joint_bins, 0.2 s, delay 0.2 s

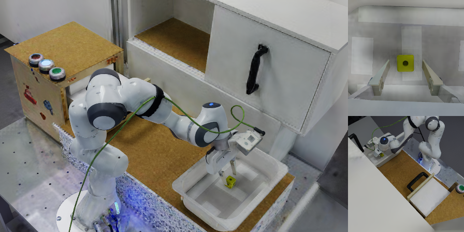R joints 9 -11 -53 -141 -46 143 -53, 349 -391 47, 1 -39 -92, -100 -1 -1, 65. Camera -630 -853 1284, 59 47 -66, 65 -76 5

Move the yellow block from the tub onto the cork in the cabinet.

128 132 127 127 129 133 128 210
